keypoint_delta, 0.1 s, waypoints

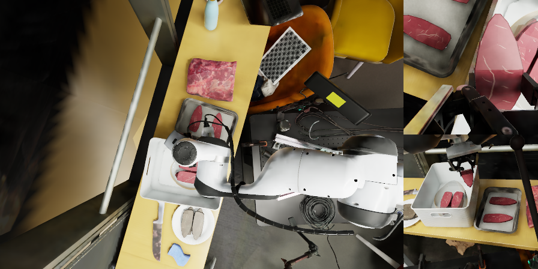R -52 952 -33, 0 100 0, 16 0 -99, 56. Camera 1175, 0 100 3, 100 0 0

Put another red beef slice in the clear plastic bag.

R497526418515498487487501527
